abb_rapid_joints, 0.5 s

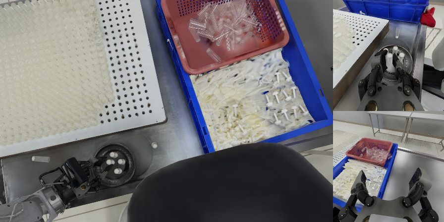R joints -95 -70 150 -119 -13 -47 73, 354 -446 251, 90 36 -25, 37 -93 1, 121. L joints -12 -26 81 -112 39 9 52, 234 189 49, 40 -86 -31, -91 -42 0, 13. Camera 189 28 936, 17 -4 -98, -21 -98 0
T_ROB_R: MoveAbsJ [-94.6,-70.4,149.5,-119.5,-13.4,-47.4,73.1], vmax, fine, tool0;
T_ROB_R: g_MoveTo 120.6;
T_ROB_L: MoveAbsJ [-12.0,-26.0,81.3,-111.7,39.4,9.1,51.9], vmax, fine, tool0;
T_ROB_L: g_MoveTo 12.9;

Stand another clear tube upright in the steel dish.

T_ROB_L: MoveAbsJ [-11.9,-26.2,81.2,-111.6,39.2,9.1,51.9], vmax, fine, tool0;
T_ROB_L: g_MoveTo 27.9;
